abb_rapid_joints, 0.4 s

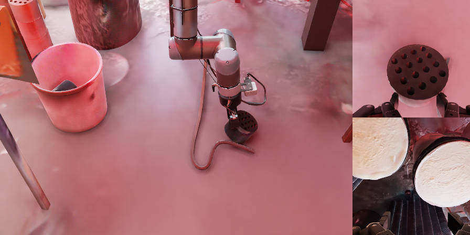R joints 44 -126 111 -95 -71 -41, 373 -379 1159, 46 -1 -89, 3 100 0, 87. L joints 276 25 50 -164 -82 -274, -563 73 93, 2 -14 -99, -99 -17 0, 63. Camera -1491 173 1205, 64 7 -76, 9 -100 -2
T_ROB_R: MoveAbsJ [43.8,-125.8,110.5,-94.8,-71.1,-41.5], vmax, fine, tool0;
T_ROB_R: g_MoveTo 87.5;
T_ROB_L: MoveAbsJ [276.0,24.9,49.8,-164.1,-82.2,-273.8], vmax, fine, tool0;
T_ROB_L: g_MoveTo 62.7;

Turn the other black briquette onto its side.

T_ROB_R: g_MoveTo 87.6;
T_ROB_L: MoveAbsJ [279.3,23.0,51.7,-164.5,-82.1,-270.5], vmax, fine, tool0;
T_ROB_L: g_MoveTo 62.2;
